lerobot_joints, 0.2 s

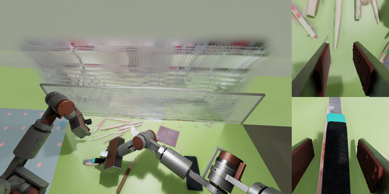R joints 135 -109 -146 -44 59 52 -51, 355 243 36, 2 71 -71, 100 -1 1, 48. L joints -109 -81 118 -108 -23 111 23, 481 335 115, 8 -15 -99, -86 -51 0, 24. Torso joints 84. Base. Camera 61 -1 814, 71 1 -71, 0 -100 -1
{"right_j1.pos": 134.8, "right_j2.pos": -109.1, "right_j3.pos": -145.6, "right_j4.pos": -44.3, "right_j5.pos": 59.5, "right_j6.pos": 52.4, "right_j7.pos": -50.8, "right_grip.pos": 57, "left_j1.pos": -108.6, "left_j2.pos": -81.1, "left_j3.pos": 117.7, "left_j4.pos": -108.2, "left_j5.pos": -23.4, "left_j6.pos": 111.0, "left_j7.pos": 23.5, "left_grip.pos": 29, "t1.pos": 83.9, "forward.pos": 0.0, "left.pos": 0.0, "turn_left.pos": 0.0}

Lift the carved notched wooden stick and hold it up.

{"right_j1.pos": 134.8, "right_j2.pos": -109.1, "right_j3.pos": -145.6, "right_j4.pos": -44.3, "right_j5.pos": 59.5, "right_j6.pos": 52.4, "right_j7.pos": -50.8, "right_grip.pos": 56, "left_j1.pos": -108.6, "left_j2.pos": -81.1, "left_j3.pos": 117.7, "left_j4.pos": -108.2, "left_j5.pos": -23.4, "left_j6.pos": 111.0, "left_j7.pos": 23.5, "left_grip.pos": 30, "t1.pos": 83.9, "forward.pos": 0.0, "left.pos": 0.0, "turn_left.pos": 0.0}
